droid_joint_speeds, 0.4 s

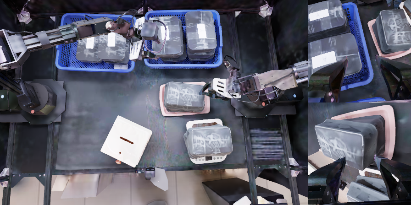R joints 11 -45 64 -15 40 118, -11 -236 118, 6 53 -85, -11 -84 -53, 54. L joints 26 8 9 -42 37 63, 149 -42 199, -10 -74 -67, -98 19 -6, 54. Camera -208 -14 952, 20 -1 -98, -3 -100 1

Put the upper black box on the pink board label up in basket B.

[-0.01, 0.00, -0.01, 0.02, 0.00, -0.04, 0.10, -0.49, 0.14, -0.05, 0.68, -0.10, 0.91, 0.11]
